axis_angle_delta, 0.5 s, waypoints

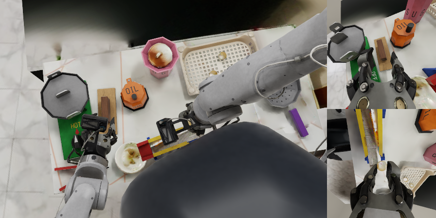R 280 -116 110, 3 22 -97, 99 -11 0, 26. L 411 114 92, 77 -42 -49, -55 -82 -16, 45. Camera 181 19 1011, 19 -9 -98, -44 -90 0

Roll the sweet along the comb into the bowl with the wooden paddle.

right position: -1.7 1.2 0.0; rotation: -0.65 0.20 0.73 0.7; gripper: 1.6
left position: 1.3 -0.5 -1.2; rotation: -0.53 0.30 0.79 10.7; gripper: 4.6
